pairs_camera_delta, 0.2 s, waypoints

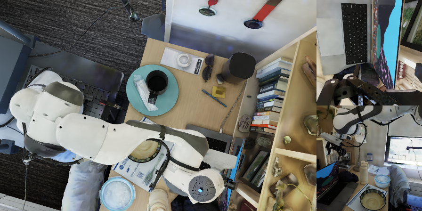R 230 275 1002, 34 16 93, 90 22 -37, 89. Camera 1367, -1 -8 -100

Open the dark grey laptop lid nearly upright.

position x=+3 y=+2 z=-1 rotation rx=+0.1 ry=+0.0 rz=+0.4
